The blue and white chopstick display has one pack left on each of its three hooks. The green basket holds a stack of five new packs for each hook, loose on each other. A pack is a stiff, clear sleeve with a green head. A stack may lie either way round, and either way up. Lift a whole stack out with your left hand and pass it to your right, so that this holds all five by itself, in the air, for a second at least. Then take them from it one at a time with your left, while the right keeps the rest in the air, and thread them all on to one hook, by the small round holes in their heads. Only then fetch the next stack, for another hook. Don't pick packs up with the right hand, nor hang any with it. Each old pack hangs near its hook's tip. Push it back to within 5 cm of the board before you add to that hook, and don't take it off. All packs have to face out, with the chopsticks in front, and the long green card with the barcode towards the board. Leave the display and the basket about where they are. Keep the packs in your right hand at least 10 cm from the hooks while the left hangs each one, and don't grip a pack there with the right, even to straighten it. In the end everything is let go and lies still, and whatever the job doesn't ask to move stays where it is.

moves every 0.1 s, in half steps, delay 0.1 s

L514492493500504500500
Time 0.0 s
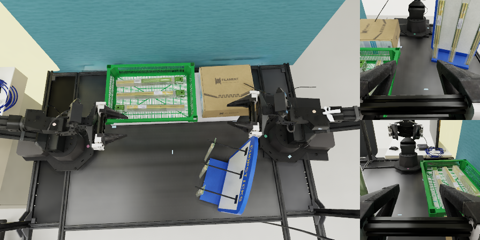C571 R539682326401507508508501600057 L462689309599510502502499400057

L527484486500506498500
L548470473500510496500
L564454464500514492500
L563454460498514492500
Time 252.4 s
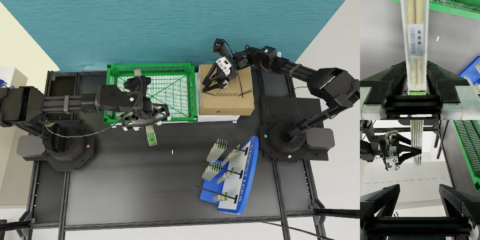C571 R518697353420516443515599506056 L480704317500600502596500529021

R460502502500492500500 L531498516502456500490
R434506502500486500500 L527498516502462500490
R420506501500482500500 L525496520502466498490
R414506503500482500500 L523496519502468498490
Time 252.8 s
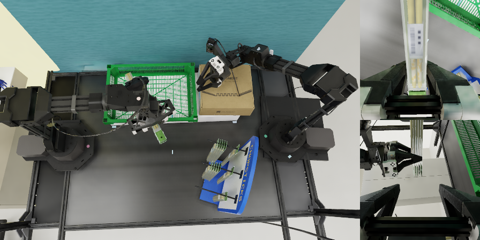C571 R509698354423516438515599507056 L484704319499600502586500550021

R412504499500480500500 L519498521502470500490
R414504497500480500500 L519498521502470500490
R412504493500478500500 L517496521500470500490
R438502492500484500500 L515498519502478500490
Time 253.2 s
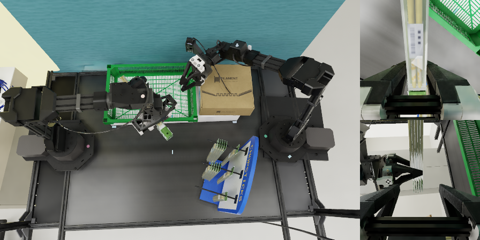C571 R494700353431516429514599508056 L486704321499600502576500565021

R441500488502482500500 L513498519502480500490
R435498486502478500500 L515496519502476498490
R429500482502476502500 L515498521502474500490
R441500480500478502500 L511498519502478500490
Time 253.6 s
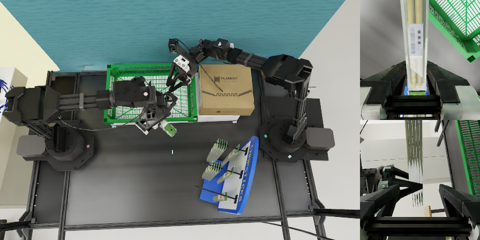C571 R483701351440516422514599510056 L488704323498600502566500575021

R453496479502482502500 L509496519502482500490
R463496480502484502500 L509496517502484500490
R471492480502484502500 L509496517500484498490
R475492478502486502500 L509498517500486498490
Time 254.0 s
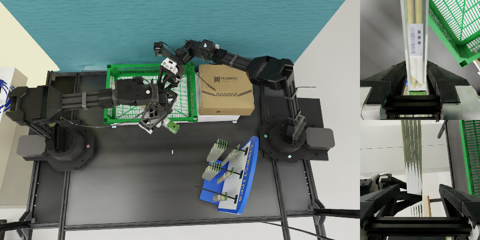C571 R476703348448516416513599511056 L488704325498600502559500581021

R481490483502488502500 L507498516500488498490
R481490483502490502500 L507496514502490500490
R483490485502492502500 L507496510502490500490
R485490485502492502500 L507496510502490500490
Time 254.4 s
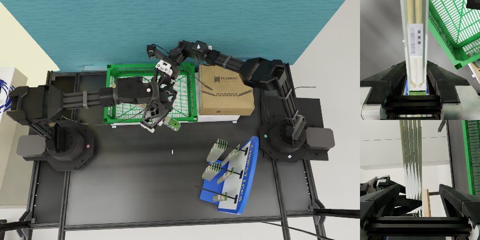C571 R473703346453516413512599512056 L489704326498600501554500584021

R485488485502492502500 L507494512502492498490
R489488489500494502500 L505496512500494498490
R492486492 L505496510
R496486494 L505496510
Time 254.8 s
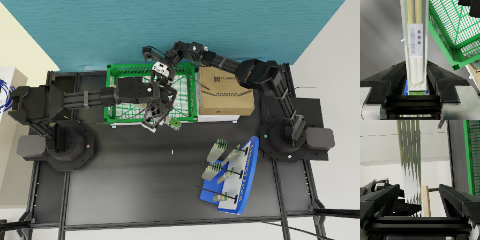C571 R471704344456516412512599512056 L489704326498600501552500585021

R498484494 L504498508
R498484494 L504498508
R498484494 L504498506
R498486494 L502498504
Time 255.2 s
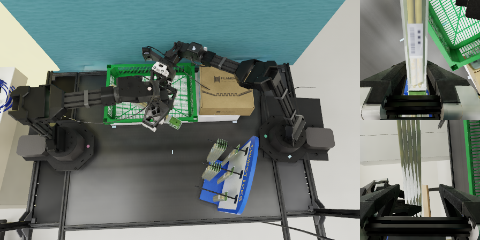C571 R471703344456516412512599512056 L489703327498600501552500586021

R498488498
R500490498
R502492500
R500494500
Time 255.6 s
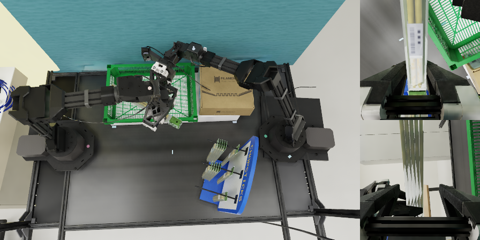C571 R471702343456516412511599512056 L490703327498600502551500586021

R502494500
R502494500
R502494500
R502496500
R502496500
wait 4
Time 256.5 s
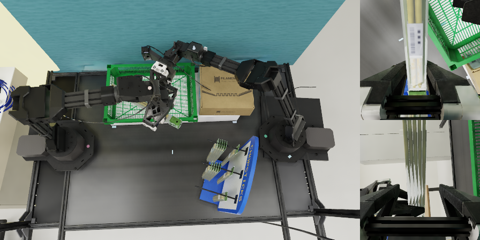C571 R471702343456516412511599512056 L489703327498600502551499586021

hold
R495502488
R487500477
R478500459
R475500450
R477498455
R480502461
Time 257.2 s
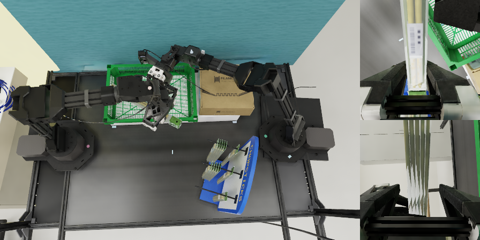C571 R467702337456516411510599513056 L489703328498600502551499586021

R484502471
R487502479
R489502479
R489502481
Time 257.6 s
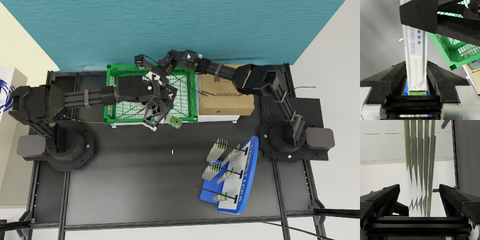C571 R465701333456516412510599513056 L489703328498600502551499586021

R489502481
R489502481
R489502483
R493504488
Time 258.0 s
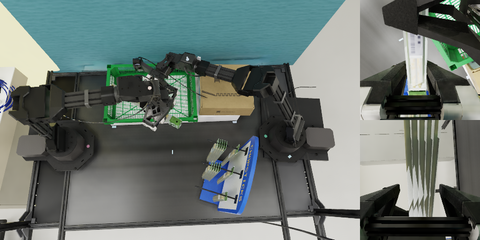C571 R464701330456516412510599513056 L489703328498600502551499586021

R494502494
R496502498500500498495
R496502498500500498495
R496502500500500498494
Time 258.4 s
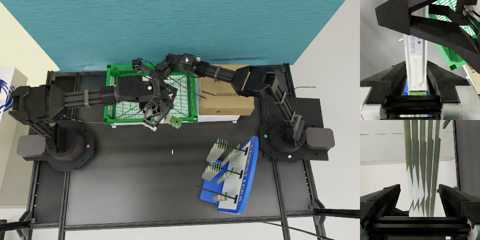C571 R464702329456516412511599512051 L489703328498600502551499586021

R496502500500500500494
R496504500500500500494
R498506500500500498494
R498506498500500498494
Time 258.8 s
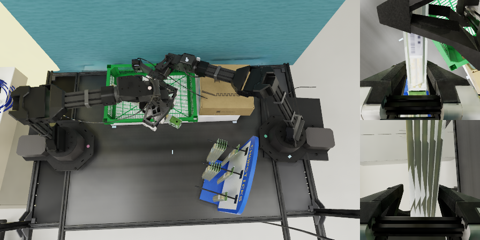C571 R463701329456516412511599513043 L489703328498600502551499586021

R498506498500500498494
R498506498500500500494
R500504502500500500494
R500504500500500500494
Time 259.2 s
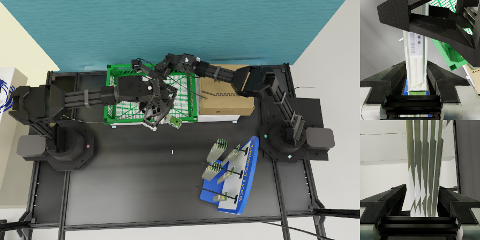C571 R463701329456516411511599513035 L489703328498600502551499586021

R500504502500500500494
R500504502498500500494
R500500500500500500494
R500498502500502500494
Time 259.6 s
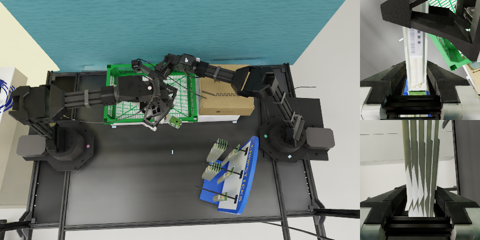C571 R463702329457517411511598513028 L489703328498600502551500586021

R500498502500500500494
R500498500498500500495
R500500500500500500495
R500498500500500500507
hold
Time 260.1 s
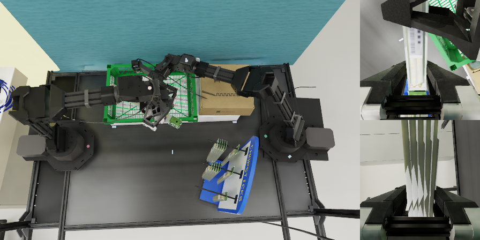C571 R463702329457517411511598513027 L489703328498600502551500586021

hold
hold
L500498500500500500524
L500500500502500500524
L500500500502500500520
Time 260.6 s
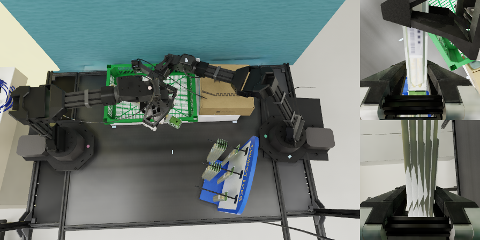C571 R463702329456516412511599513027 L489703328498600502551499586040

hold
hold
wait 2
L500482500
L500466500
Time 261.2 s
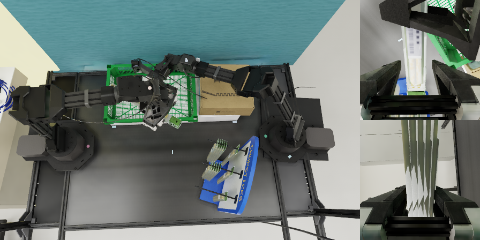C571 R463702329456516412511599513027 L489703328498600502551499586044

L504444498
L508434494
L517446489
L523464483
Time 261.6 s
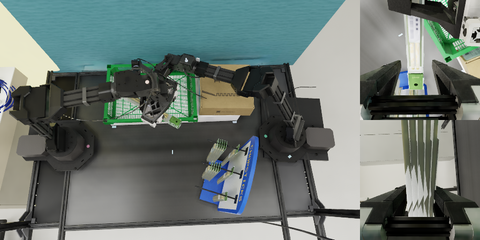C571 R463702329456517412511599513027 L491692328499600502550498586044

L519484485500546504500
L509494491500592504500
L504500496500618502500
L502502498500620502500
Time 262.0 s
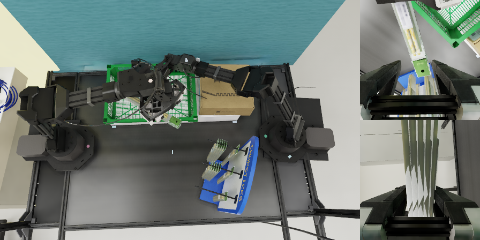C571 R463702329456517412511599513027 L493689325499600503583499555044

L502504498500620502500
L502504498500622502500
L502504498500622500500
L502504498500622500500
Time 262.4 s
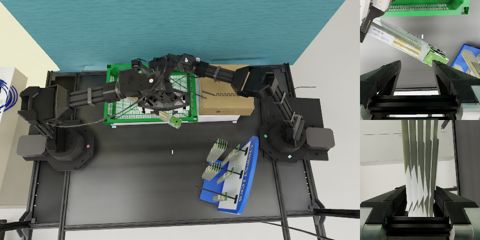C571 R463702329456517412511599513027 L493690323501600503598500480044

L502504498500622502500
L502504498500622502500
L502502498500622500500
L504502498500622500500
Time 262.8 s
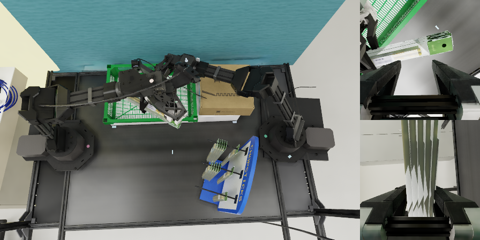C571 R463702329456517412511599513027 L492690321502600501556500417044

L502502498500622500500
L502502496500622500500
L504502496498622500500
L504502496500622500500
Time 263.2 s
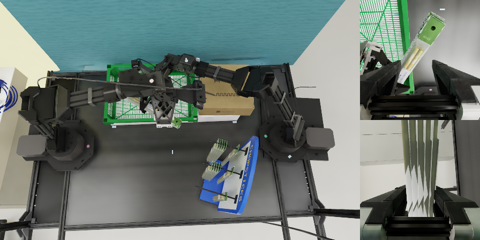C571 R463702329456517412511598513027 L490690322502600499481500402044

L502512496500578500500
L504522494500534500500
L502528494498508502500
L498524494
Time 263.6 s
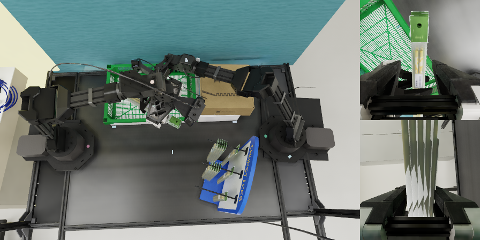C571 R463702329456517412511598513027 L489692322501600499451500413044

L498522494
L498524496
L498524496
L498518498
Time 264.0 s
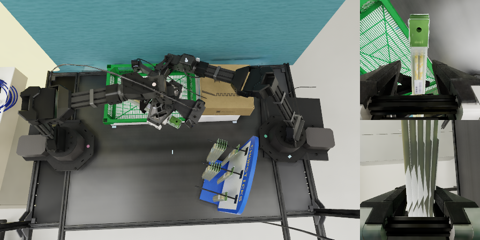C571 R463702329456517412511598513027 L490695322501600499451499413044

L498508498
L498504496
L498502496
L496502498
L496504496
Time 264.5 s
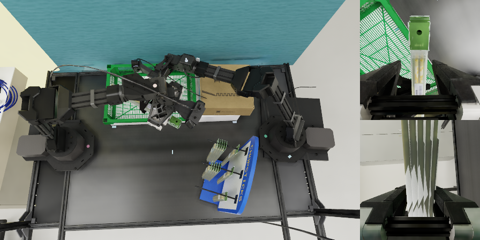C571 R463702329456517412511598513027 L490696322501600499450499413044

L498502496
hold
hold
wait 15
L498500500502500500460
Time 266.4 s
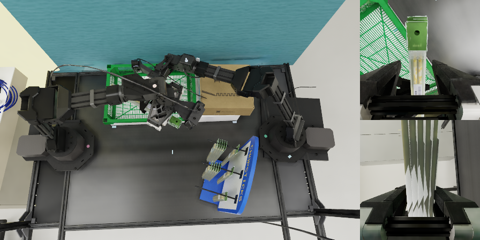C571 R463702329457517412511598513027 L489696322501600498450499414044

L498500500502500500460
L500500500500500500470
L502500500500500498480
L500500500500500500480
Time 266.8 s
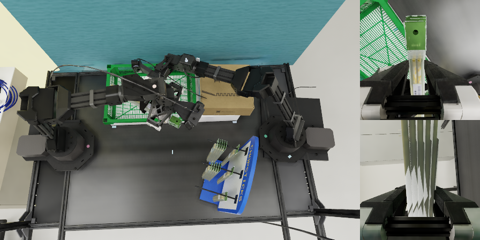C571 R463702329457517412511599513027 L489696322501600499449499414021

L500500500500500500480
R500502498500500500522
R500502500500500500522
R498500500500500500514
hold
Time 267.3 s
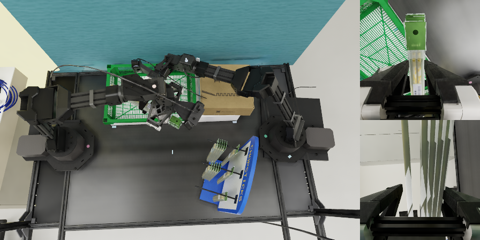C571 R463702329456517412511599513049 L489696322501600499449499414021

hold
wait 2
L491502481
L482502465
L473504442498500498490
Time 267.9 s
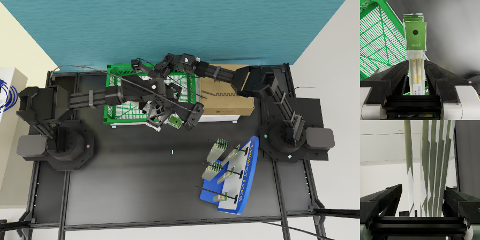C571 R463701329456517412511599513049 L488697319500600499449499414021

L470504428498500494490
L475502442498500494490
R500502498498500500495 L495502446493498482490
R500504498500500500495 L511498447488496469490
